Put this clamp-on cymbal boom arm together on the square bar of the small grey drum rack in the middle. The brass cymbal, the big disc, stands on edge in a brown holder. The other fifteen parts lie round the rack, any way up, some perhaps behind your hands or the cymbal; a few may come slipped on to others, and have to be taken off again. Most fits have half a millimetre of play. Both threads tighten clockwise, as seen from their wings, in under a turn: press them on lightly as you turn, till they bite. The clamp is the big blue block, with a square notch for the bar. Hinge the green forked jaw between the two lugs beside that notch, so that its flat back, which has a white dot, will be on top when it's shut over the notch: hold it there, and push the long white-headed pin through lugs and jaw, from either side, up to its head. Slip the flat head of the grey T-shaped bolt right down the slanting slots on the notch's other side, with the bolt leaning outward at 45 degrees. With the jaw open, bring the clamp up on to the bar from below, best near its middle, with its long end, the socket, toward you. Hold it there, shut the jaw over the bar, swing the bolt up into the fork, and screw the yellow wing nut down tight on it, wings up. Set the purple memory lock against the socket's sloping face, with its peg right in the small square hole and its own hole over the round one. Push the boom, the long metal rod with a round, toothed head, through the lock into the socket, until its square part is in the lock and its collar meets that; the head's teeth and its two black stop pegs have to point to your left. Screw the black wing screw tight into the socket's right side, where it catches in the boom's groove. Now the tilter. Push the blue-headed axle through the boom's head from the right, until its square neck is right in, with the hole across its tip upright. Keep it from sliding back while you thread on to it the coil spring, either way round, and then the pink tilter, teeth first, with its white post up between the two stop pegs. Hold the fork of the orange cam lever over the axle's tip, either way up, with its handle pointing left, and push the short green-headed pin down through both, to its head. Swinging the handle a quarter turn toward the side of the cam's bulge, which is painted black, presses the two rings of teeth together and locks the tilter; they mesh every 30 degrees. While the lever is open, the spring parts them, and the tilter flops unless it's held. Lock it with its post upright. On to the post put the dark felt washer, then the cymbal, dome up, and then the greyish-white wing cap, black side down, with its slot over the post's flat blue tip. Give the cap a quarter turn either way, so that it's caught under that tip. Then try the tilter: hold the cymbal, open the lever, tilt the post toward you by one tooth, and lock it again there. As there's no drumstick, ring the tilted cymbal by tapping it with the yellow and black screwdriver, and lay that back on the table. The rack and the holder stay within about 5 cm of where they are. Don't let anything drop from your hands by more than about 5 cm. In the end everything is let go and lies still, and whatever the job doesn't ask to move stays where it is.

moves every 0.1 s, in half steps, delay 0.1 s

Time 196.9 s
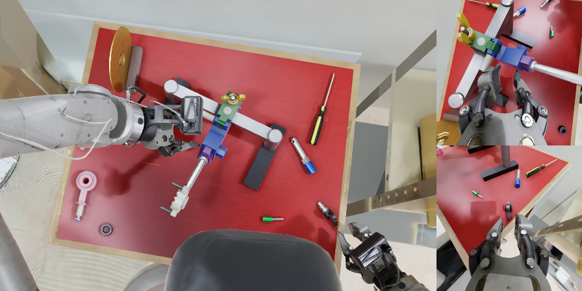C580 R567804255445541572580503560024e633704208 L491787300571570501499502400025e416674275

hold
R501498504
R501496506
R501496506
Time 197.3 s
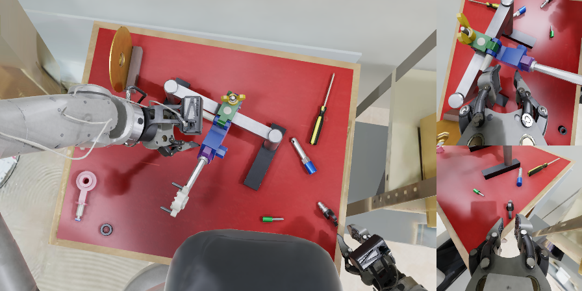C580 R566805255444541572580503560024e633704209 L491787300571570501499502400025e416674275

hold
hold
hold
R494504508
R489508513502502498500
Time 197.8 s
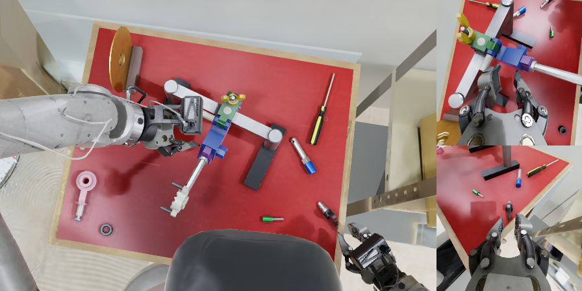C580 R566804255445541572580503560024e633705209 L491787300571570501499502400025e416674275

R488506511
R488506509
R490506512502502500500
R489504515
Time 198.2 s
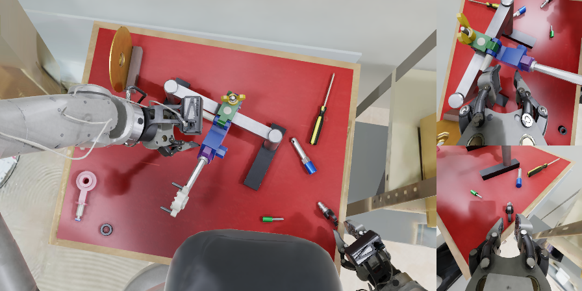C580 R565806257446542573581501559024e632706212 L491787300571570501499502400025e416674275

R489506513
R490506512
R490504512
R492504510
